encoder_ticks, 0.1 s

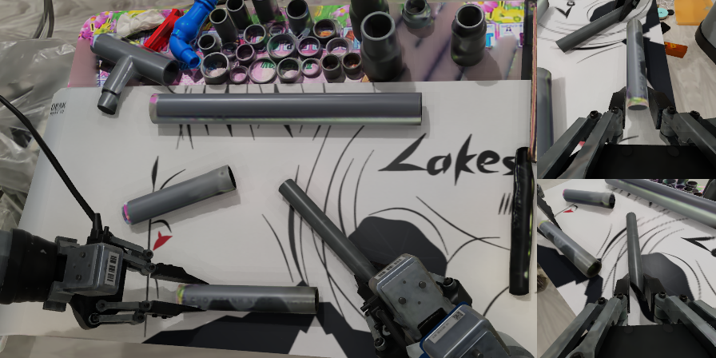R joints 14 36 -93 124 87 5 48, 447 -94 14, 70 30 -64, 40 -92 0, 19. L joints -10 -49 68 -63 -45 -15 70, 478 77 18, -25 -73 -64, -94 33 -1, 25. Camera 276 -103 705, 40 10 -91, -25 -94 -22
2209,2461,984,3457,3035,2109,2595,19,1933,1485,2826,1327,1537,1875,2844,25

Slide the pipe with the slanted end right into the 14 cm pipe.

2219,2453,988,3469,3042,2100,2596,0,1917,1488,2839,1318,1529,1880,2850,0
